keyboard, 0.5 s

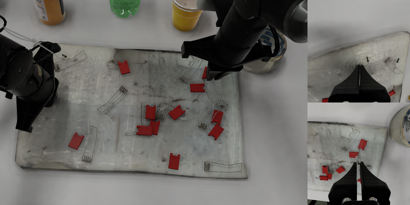R 147 637 379, -11 99 3, 99 11 5, 5. L -139 683 344, 12 96 25, 22 -27 94, 0. Camera 710, 6 89 44, 100 -7 0

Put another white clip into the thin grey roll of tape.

R> d85 f5 w71 i4 q15 l6 x5 L> f1
